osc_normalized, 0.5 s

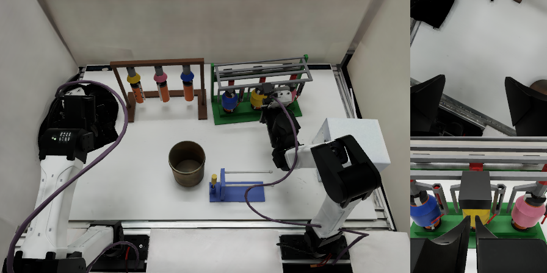R 453 -180 163, 99 11 3, 11 -99 1, 7. L 244 341 250, 61 32 -72, 45 -89 -1, 84. Camera -178 14 954, 52 1 -85, 0 -100 -2

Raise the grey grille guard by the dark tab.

[0.100, 0.015, 0.425, -0.005, 0.024, 0.001, 0.87, 0.000, 0.000, 0.000, 0.000, 0.000, 0.000, -1.00]
